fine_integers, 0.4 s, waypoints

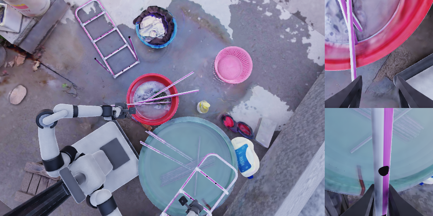R 411 -546 380, 29 1 -96, 91 31 28, 16. L 352 204 368, 23 -13 -97, -56 -83 -2, 42. Camera 523 29 1664, 3 4 -100, 83 -55 1
41061,-54625,38037,16937,23495,2690,1608,35176,20351,36818,29228,-8984,3953,4209

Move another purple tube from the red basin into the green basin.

41080,-54618,38019,16994,23521,2521,0,33581,26603,37719,29463,-7495,4292,4306
